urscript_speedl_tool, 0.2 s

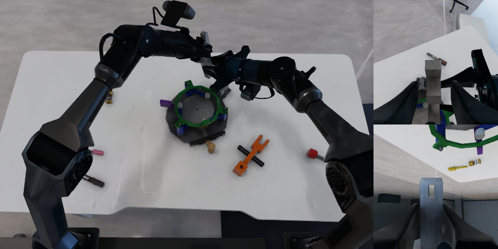R 55 645 450, -68 54 50, -60 0 -80, 26. L 26 585 465, 61 66 44, 76 -33 -56, 39. Camera 852, -1 92 40, 100 1 0

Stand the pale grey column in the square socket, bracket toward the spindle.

speedl(in_tool([0.000, 0.000, 0.000, 0.00, 0.00, 0.00]), a=5) # right
rq_move(255) # right
speedl(in_tool([-0.002, 0.000, 0.003, 0.00, 0.00, 0.00]), a=5) # left
rq_move(157) # left
